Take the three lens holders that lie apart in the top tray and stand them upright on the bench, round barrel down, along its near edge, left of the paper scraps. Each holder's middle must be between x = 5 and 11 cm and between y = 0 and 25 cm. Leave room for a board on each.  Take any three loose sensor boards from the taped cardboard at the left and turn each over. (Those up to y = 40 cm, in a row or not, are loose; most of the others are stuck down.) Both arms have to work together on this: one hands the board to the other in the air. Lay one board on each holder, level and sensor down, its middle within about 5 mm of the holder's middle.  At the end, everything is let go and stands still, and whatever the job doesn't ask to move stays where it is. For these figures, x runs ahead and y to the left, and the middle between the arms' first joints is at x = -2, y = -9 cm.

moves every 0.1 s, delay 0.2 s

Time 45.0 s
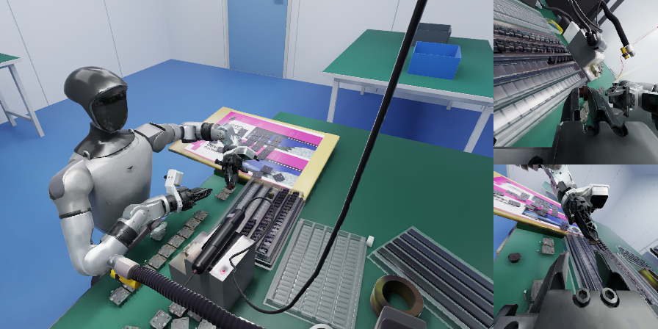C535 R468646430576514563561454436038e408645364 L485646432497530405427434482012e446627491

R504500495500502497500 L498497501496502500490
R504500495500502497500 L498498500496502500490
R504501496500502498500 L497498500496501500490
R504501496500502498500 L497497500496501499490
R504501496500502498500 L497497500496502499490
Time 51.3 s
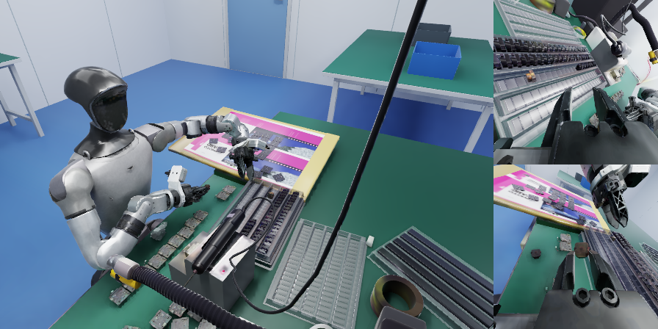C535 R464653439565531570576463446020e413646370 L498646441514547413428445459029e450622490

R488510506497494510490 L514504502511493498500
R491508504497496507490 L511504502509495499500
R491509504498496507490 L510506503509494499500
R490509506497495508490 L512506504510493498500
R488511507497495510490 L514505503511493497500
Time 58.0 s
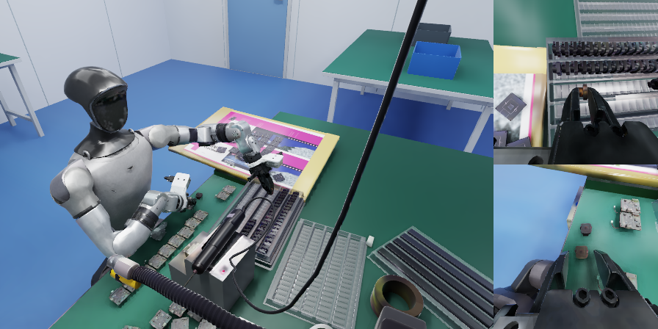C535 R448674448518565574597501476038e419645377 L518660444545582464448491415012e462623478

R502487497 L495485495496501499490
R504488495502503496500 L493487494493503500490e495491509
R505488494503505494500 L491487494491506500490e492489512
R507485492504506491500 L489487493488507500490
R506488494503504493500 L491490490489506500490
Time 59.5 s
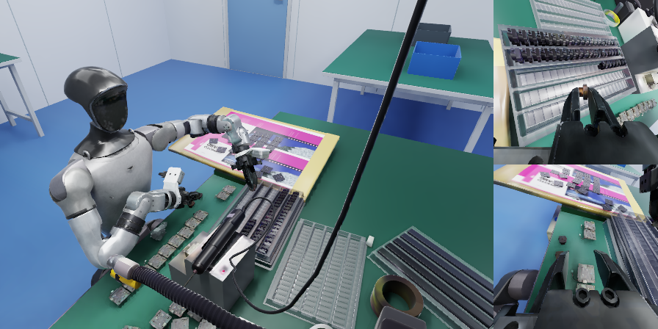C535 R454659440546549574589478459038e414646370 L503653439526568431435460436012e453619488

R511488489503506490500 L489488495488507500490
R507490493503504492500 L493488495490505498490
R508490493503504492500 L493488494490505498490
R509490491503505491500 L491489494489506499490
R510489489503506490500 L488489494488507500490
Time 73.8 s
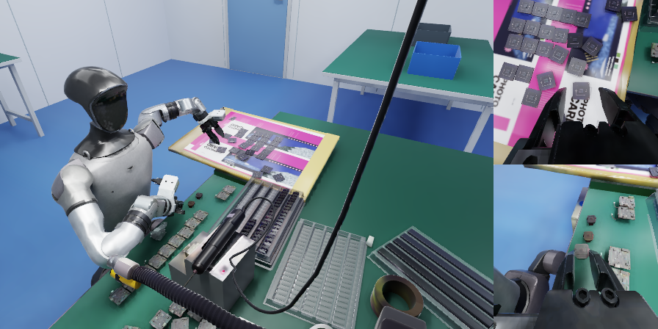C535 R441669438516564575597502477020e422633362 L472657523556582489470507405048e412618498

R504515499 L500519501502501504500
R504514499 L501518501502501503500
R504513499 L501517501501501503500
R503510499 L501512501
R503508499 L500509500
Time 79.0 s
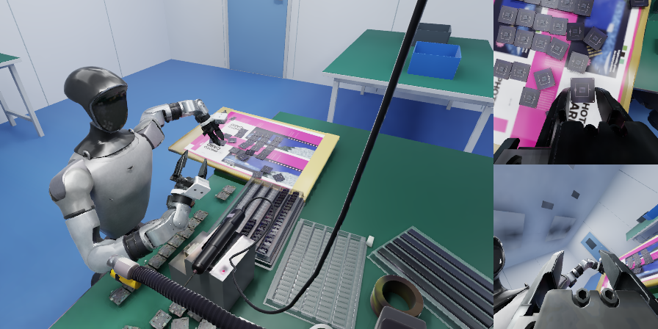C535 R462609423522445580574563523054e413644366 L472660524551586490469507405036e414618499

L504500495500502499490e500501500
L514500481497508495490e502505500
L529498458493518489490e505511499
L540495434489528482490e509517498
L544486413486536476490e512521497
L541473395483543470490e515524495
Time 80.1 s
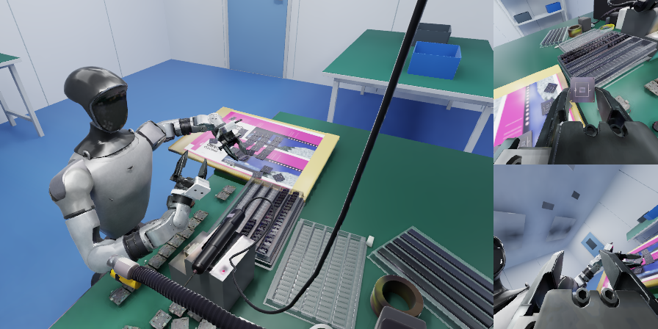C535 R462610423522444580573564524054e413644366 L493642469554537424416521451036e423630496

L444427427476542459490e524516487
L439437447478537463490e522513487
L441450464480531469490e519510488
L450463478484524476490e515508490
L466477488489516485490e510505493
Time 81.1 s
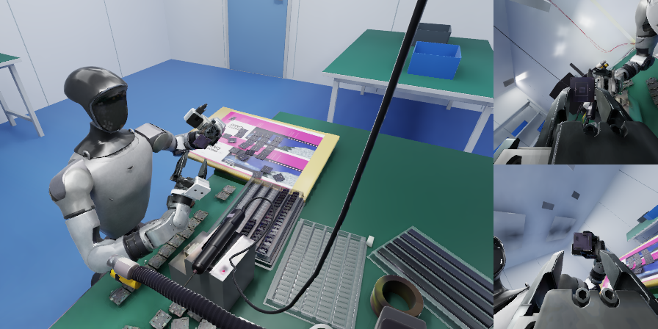C535 R462610423522444580573564524054e413644366 L465604431485477404436576492036e437640489

L498499498
L498499498
L498499499
hold
hold
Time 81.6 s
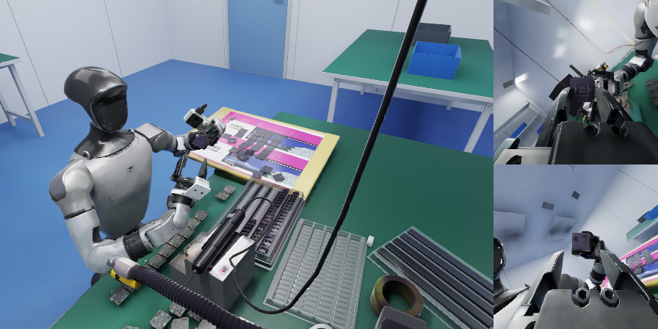C535 R462610423522444580573564524054e413644366 L465604430483476405436577492036e437640488

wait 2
R501497505
R503494510500500501500
R504491514
R503490514500501501500e507505516
R502490514e506506518
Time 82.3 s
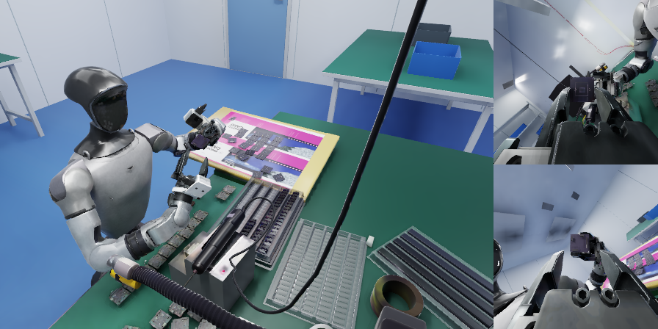C535 R463609425523444580573564524054e414644368 L464603430482475405436577492036e437640488

R503491513
R503495512
R502496510
R502498507
R501499506e502504511
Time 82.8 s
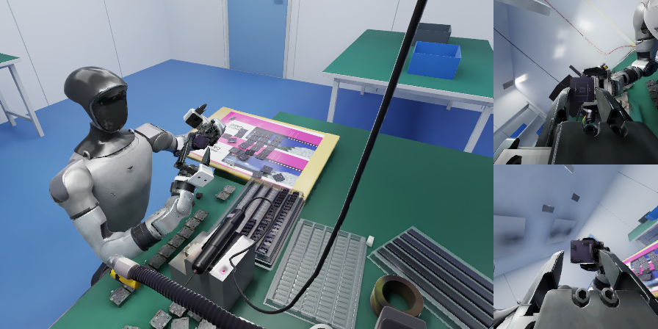C535 R464604430524443579572565525054e417646373 L464603430483475405436577492036e437640488

R500500504e501505512
R501501502
R501503501
R501503502498500500474
R500502502499500500474
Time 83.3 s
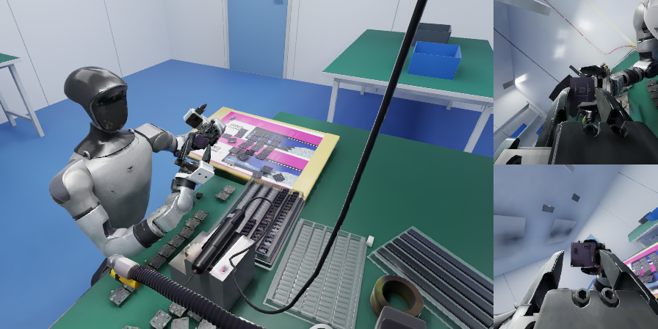C535 R465603431524443579572564525054e418647377 L464603430483475405436577492036e437640488

R500502502499500500485
R499501502499500500492
R499501502499500500492
R499501502499500500492
L501500500500500500514
L501500500501499501514
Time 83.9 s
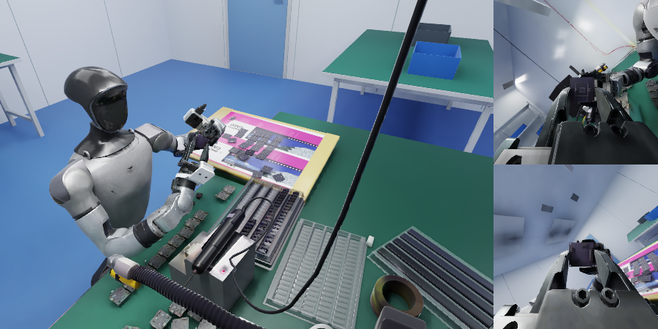C535 R465603431524444579572565524037e418647377 L464603430482475405436577492036e437640488

L501500500501500500510
R500498499
hold
hold
hold
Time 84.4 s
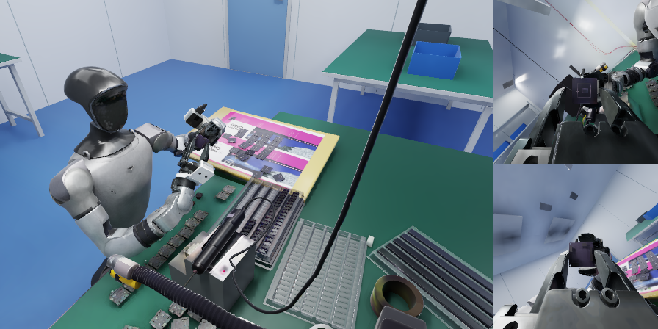C535 R465604432525445580572565523037e418647377 L465603430483475405436576492048e437640488

R500498499 L500499504
R500497499 L501498508
R500496499 L502497510
R500496499 L502497510
R500497499 L502498509
R500497500e501502508 L502498509
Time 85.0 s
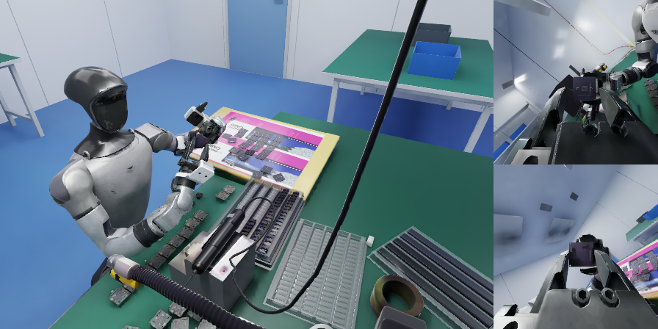C535 R465603432525445580572565523037e418647377 L465603433482476405436577493048e437639489

R500498500e501503510 L502498508
R501500500 L501498507
R502503500 L501498506
R501502501 L501498506
L502499505
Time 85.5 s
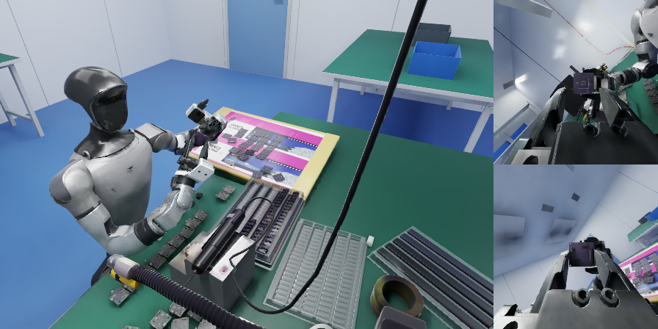C535 R465601432524444579572565524037e418647379 L465602436482476405436577492048e437638489

R500501501 L502499505
R500500501 L501499504e497493505
Re501502509 L501499505e496492506
Re501502510 L501498505
R500500501 L501498505
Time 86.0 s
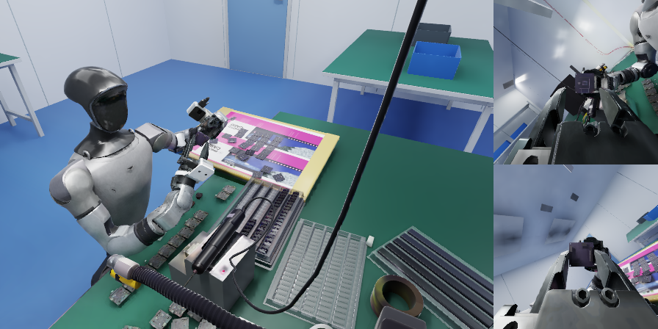C535 R465601432524444579572565524037e418647379 L466601438482476404436577493048e436637490

R502502500 L501499504
L501499504
R499498500 L501499505
R499497500 L501499505
R499497500 L501499503
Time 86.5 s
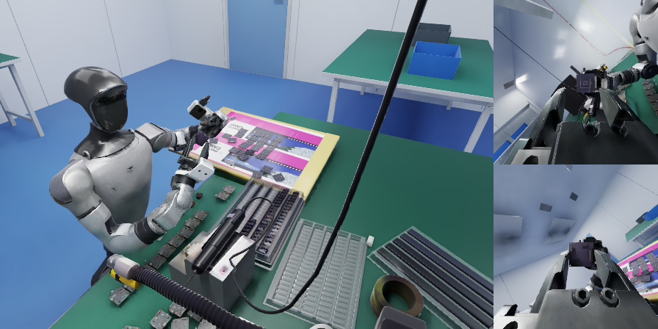C535 R465602432525445580572565522037e419648381 L466601440482476405436577492048e436635491

R499498500 Le498495503
Re500501506 Le498495503
hold
hold
R502503500
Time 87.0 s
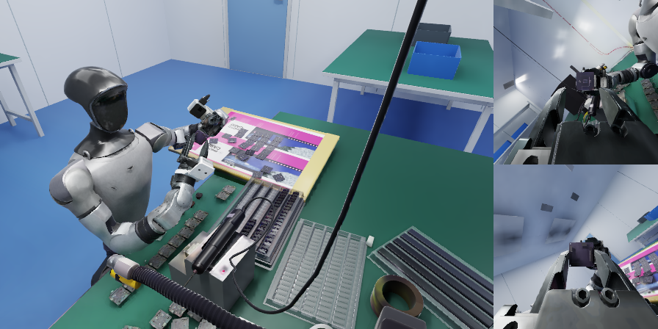C535 R465600432524444579572565524037e419648382 L466600441482476405437577493048e436634492

hold
hold
hold
hold
hold
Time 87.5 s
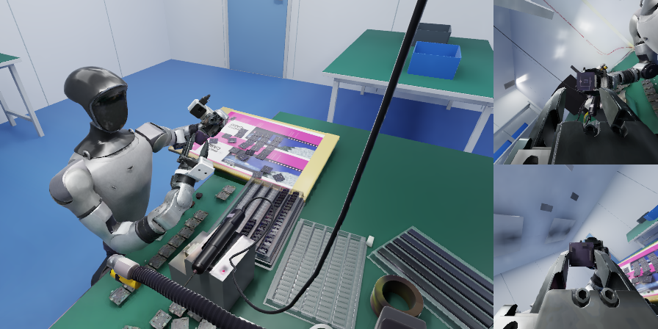C535 R465601432524445580572565523037e419648383 L466600441482476405436577492048e436634492

L503501499500499503500e500500500
L512502497500499509500e503498500
L525506493502498517500e508495500
L539512489504497526500e513492499
L551520486506493534500e516489499
L561532486510489540500e518487498
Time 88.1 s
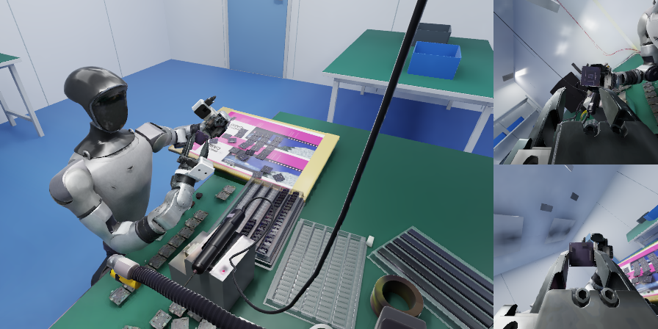C535 R465601432524445580572565523037e419648383 L472601439487475404427568492048e438633492

L568546488515484544500e519484497
L571561495519479546500e520482497
L569574508524474545500e519479496
L564583526529469543500e517478496
L555585546532464540500e514478496
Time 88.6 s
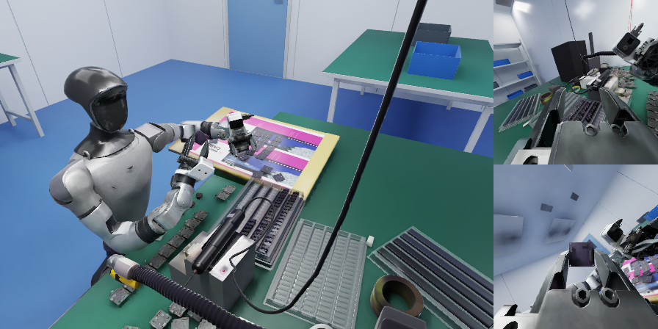C535 R465601432524445580572565523037e419648383 L499619434519497402404518481048e445626491

L543581566534462535500e511478496
L530569582535461530500e509478496
L518553591534462525500e507479496
L507537592531465520500e505481497
L499522583526470515500e503484497
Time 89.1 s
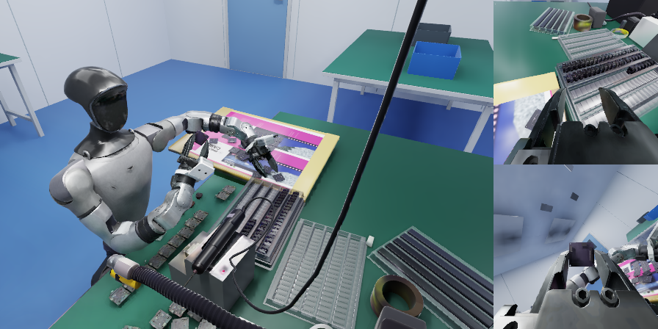C535 R465601432524445580572565523037e419648383 L519652458551559437426492433048e451616490

L494511568521476511500e501488498
L494504545513484507500e500493499
L498499523507492502500e500496499
L501497510503497500500
L503495504
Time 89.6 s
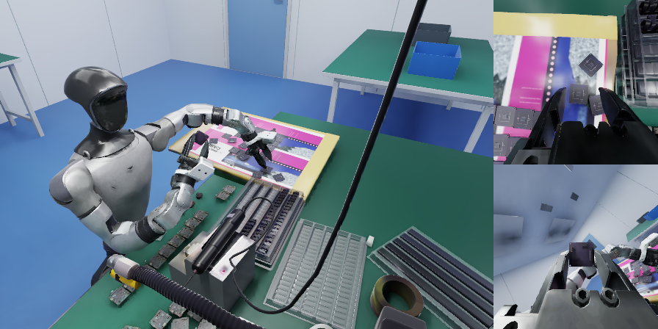C535 R465601432524445580572565523037e419648383 L518661487552583479455505411048e452610489

L503496502
L502497503
L501498502
L501497501
L501498500
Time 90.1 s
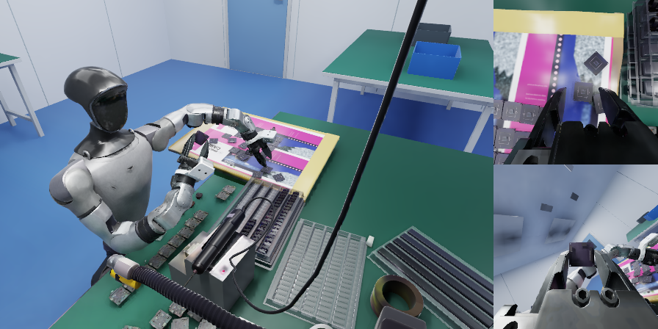C535 R465601432524445580572565523037e419648383 L518661488552583482457507410048e452610489

L502497499
L501498500
hold
hold
hold
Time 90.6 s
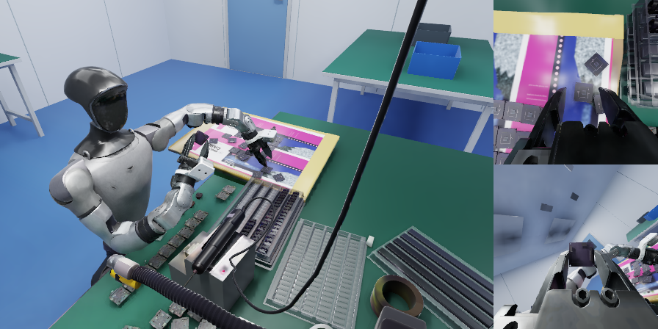C535 R465601432524445580572565523037e419648383 L519660488552583482457507410048e452610489

hold
R498503506497499500490e501499500
R494512522489496499490e505497500
R486526544477492497490e510493500
R477544561465488493490e515489501
R470564566455487490490e518485501
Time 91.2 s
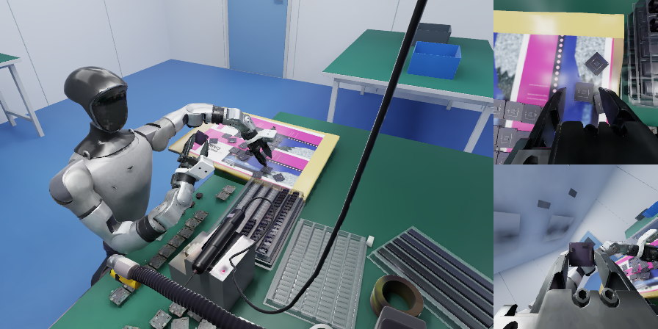C535 R464603436522451584572566520037e420647383 L519660488553583482457508410048e452610489

R468583560447488486490e519483502
R470597543443489482490e519481502
R476603523442491477490e518481503
R487600502445492474490e516481503
R498588485450494473490e514482503
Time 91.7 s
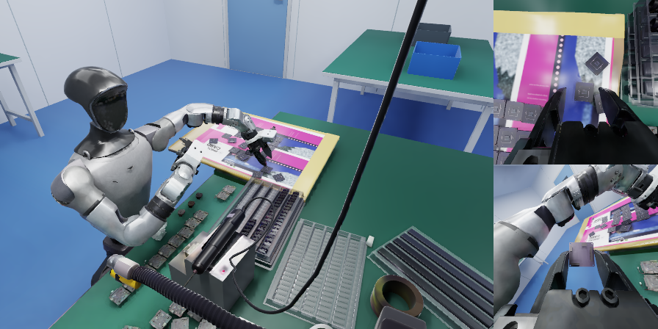C535 R451634460501518598583554489037e428640384 L519660489553583482457508410048e452610489

R507571475457495474490e511484503
R512550474468497478490e508488503
R512530480479498485490e505493502
R509513490491500492490e502497501
R506503496497501496490
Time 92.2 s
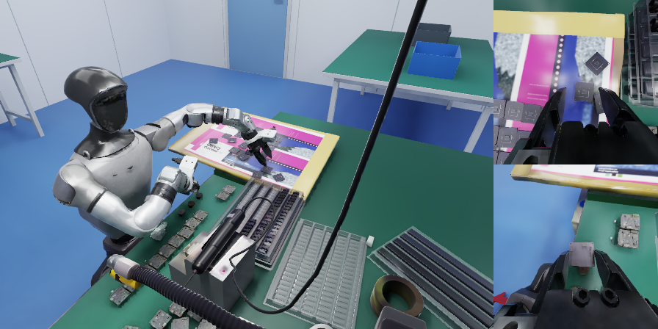C535 R450666455510574567597508477037e434633385 L519660489552583482457508410048e452610489

R505499499
R506497500
R505497500
R505497500
R504497500
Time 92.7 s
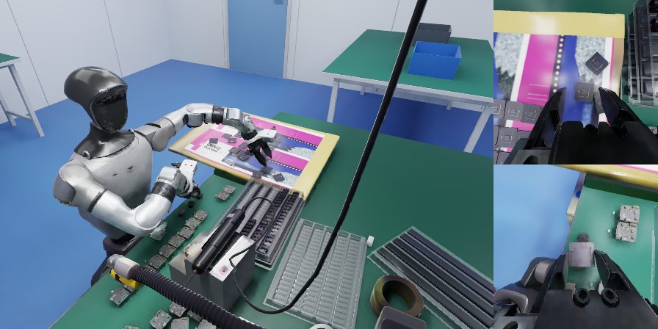C535 R450669453513577562597502477037e434632385 L519660489553583482457508410048e452610489

R504497500
R502498500
hold
hold
hold
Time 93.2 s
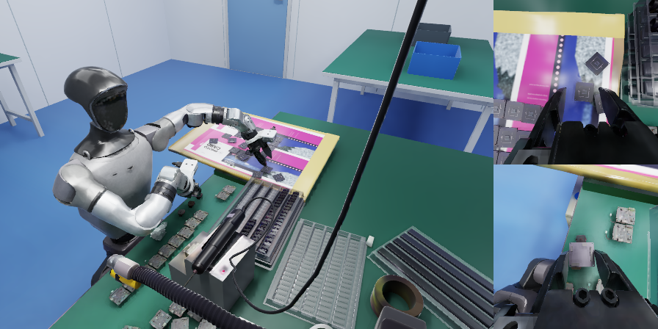C535 R451668453514577563597502477037e434632385 L519660489553583482457508410048e452610489

R501504504
R502508509
R502511512
R501511514
R502512513
R502512513
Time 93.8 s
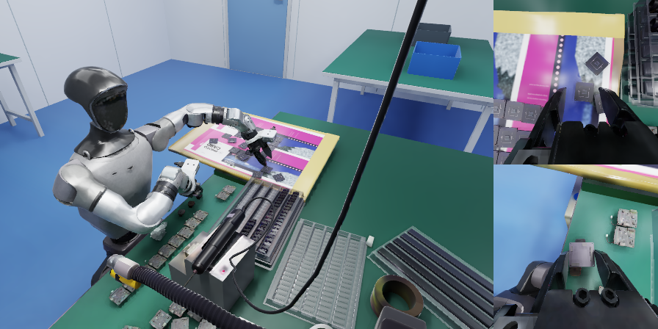C535 R452670456514577563597501476037e434632388 L519660489553583482457508410048e452610489

R502512513
R501510509
R500507505 L500506499501502501500
R499505502 L500512498502504503500
R498504502 L499518499503506505500
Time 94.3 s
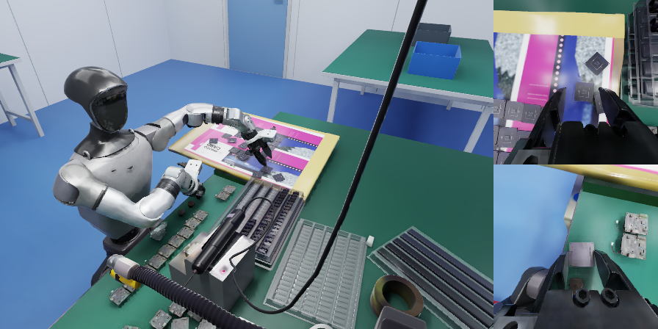C535 R454674461515577563597501476037e434633393 L519660488553583482457508410048e453611489

R498504501 L496522501504506506500
R497503501 L496522502504506506500
R497502502 L497516501503505504500
R498502501 L498511501502503503500
R498503501 L498510501
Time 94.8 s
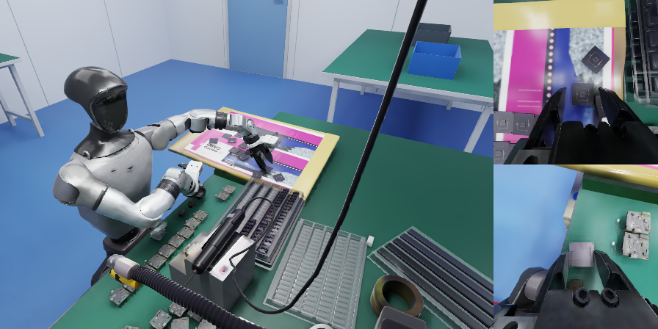C535 R454676461515577562597501476037e433633393 L519666487547586479450507414048e455615487

R497502501 L499508499
R498502501 L499507498
R498501501 L499504498
L499504497
R499500501500499500518 L499503498500501500478
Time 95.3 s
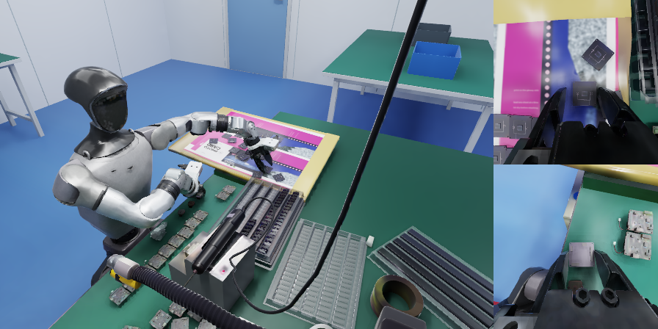C535 R454676461515577562597501476037e433634393 L519668488545587480448507415048e456616486

R499500501500499500518 L499503498500501500478
R500500500500500500513 L499503498500500500487
L499502498500500501491
L499501498499500501491
L499501498499500501491
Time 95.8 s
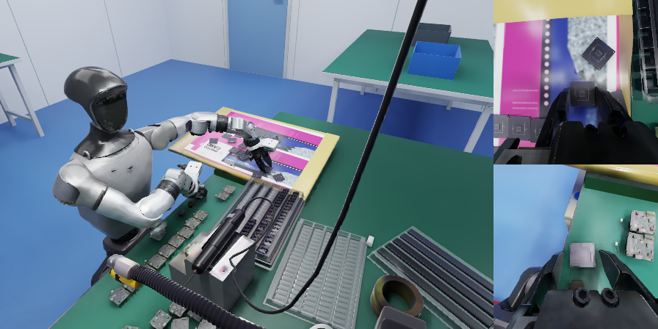C535 R453676461514577563597502477053e433634393 L519669488546587481448508415036e456617486

hold
R500497500 L500495500
R500493500 L500489500
R499490500 L500484501
R498488501 L501480502
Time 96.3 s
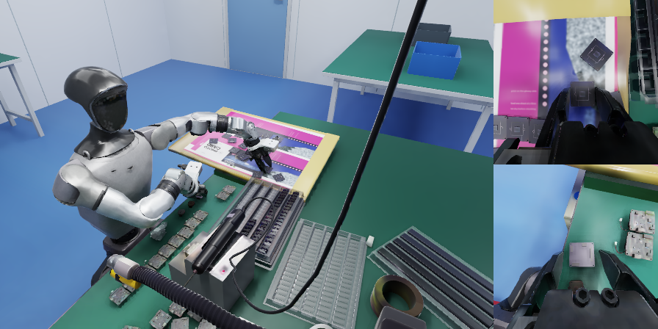C535 R454676461515577562597501476054e433633393 L518669487545587480448507415036e456616486

R498488501 L502479501
R499492501 L502484500
R498492501 L502484501
R498491501 L502482501
R497489502 L502479501
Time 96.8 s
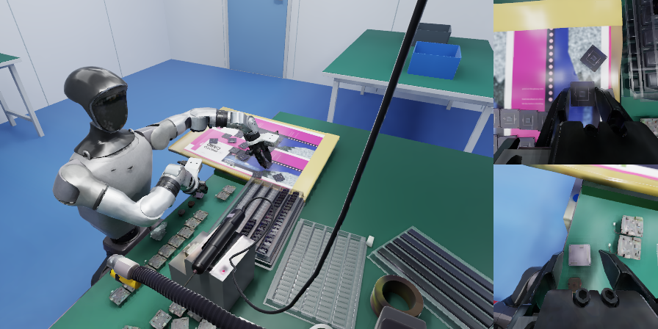C535 R454672461515577562597500476054e434632393 L518663487544588480448507415036e456613486

R498488501 L501480501
R497488501 L501480502
R498492501 L502484502
R498496501 L501491503
R498498502 L501496504
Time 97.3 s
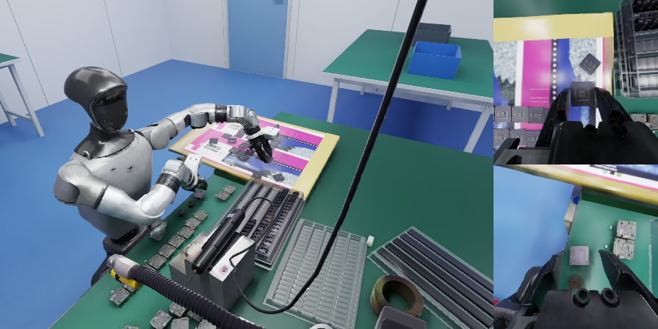C535 R454668461515577562597500476054e435631393 L518656487544587479448506415036e455610486

R498498501 L501496504
R498499501 L501496503
R498499501 L501497503
L501497502
L501498501
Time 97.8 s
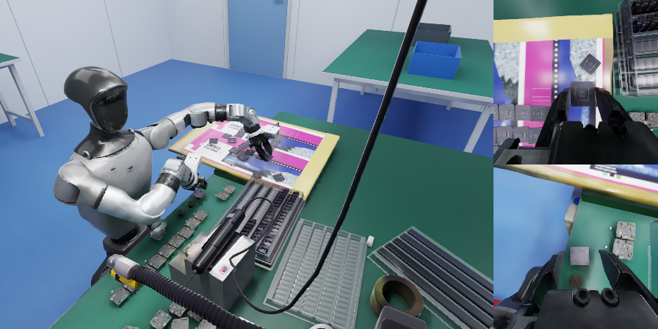C535 R454668461515577562597501476054e435631393 L518655487544587479448506415036e455609486

hold
hold
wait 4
R497496501504500505500e499502496
R491483505517502517500e497507487
R487461507535505531500e491515475
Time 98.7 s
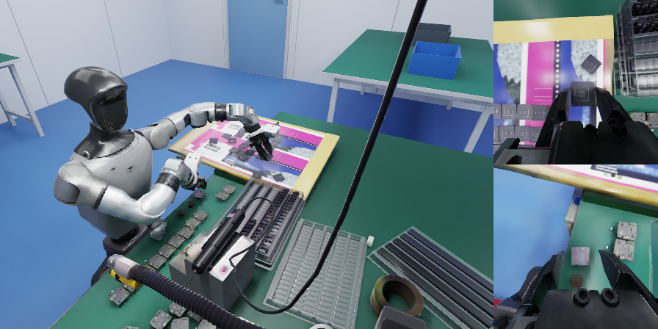C535 R453667461514577563597502476054e435631392 L519654487545587480448507415036e455609486

R493431502553509539500e483522465
R508404483567511539500e474526459
R523385456576514532500e466526458
R533387425574518521500e461522461
R531399406567520509500e460517467
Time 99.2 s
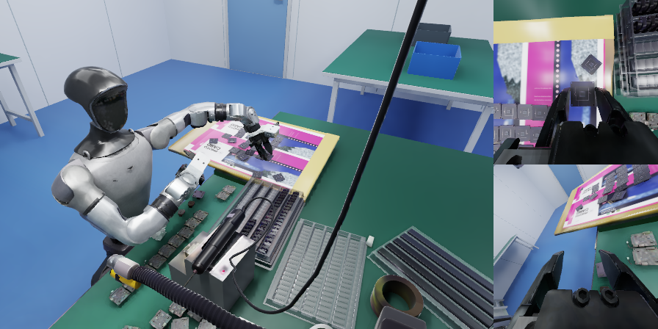C535 R453645458499524597579560486054e428639380 L519654488545587480448507415036e455609486

R520423408553518501500e466511475
R510451432534513498500e477506485
R503474466517506497500e490502493
R499489489506502498500
R499497498
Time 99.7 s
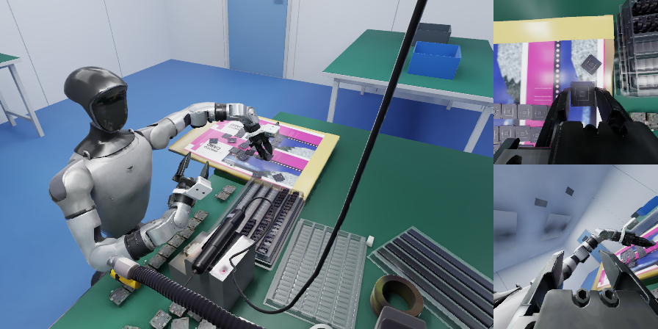C535 R463612425525448582572567520054e413645368 L519654488545587480448507415036e455609486

hold
hold
hold
L501500495499503499490e500501500
R499501501 L503502480496508498490e500504500
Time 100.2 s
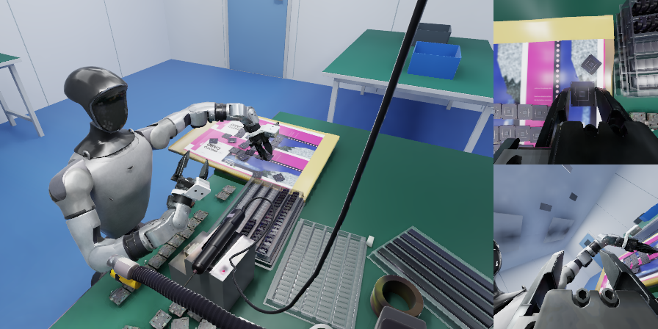C535 R464610423525445580573565521054e413645368 L519654488545587480448507415036e455609486

L505504458491517496490e501509500
L504503433485526493490e502514500
L499499415480533490490e501519500
L491486403475538485490e499522500
L481472397469541481490e497525500
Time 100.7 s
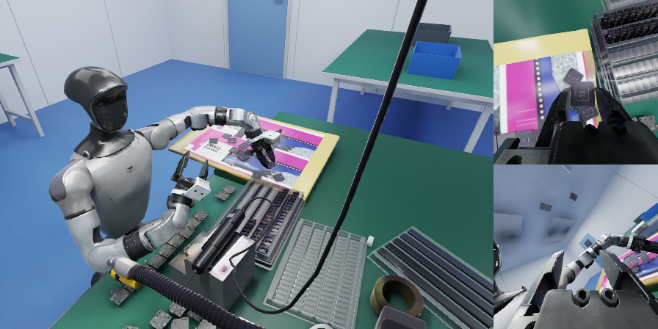C535 R463610423525445580573565521054e412645368 L519656473543582462432502427036e455613486

L469457402466541477490e494527501
L459439412463540473490e491529501
L449426430462537468490e488529501
L443418451462533464490e484528502
L438418472463528462490e481527502
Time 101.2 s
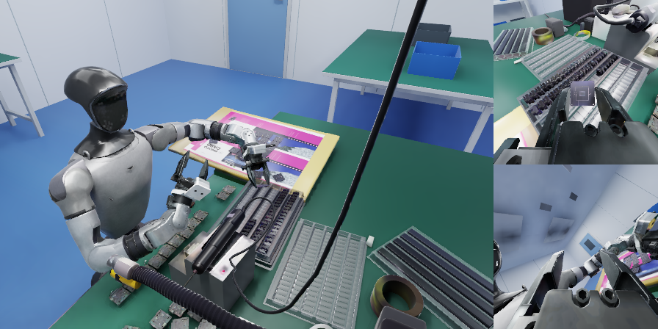C535 R463610423525445580573565521054e412645368 L507645433522542412403503477036e453624487

L436422490466522461490e479525502
L436432504470517462490e477522502
L438441512475512462490e477519501
L443455516480508466490e479516501
L451467516484505471490e481513500
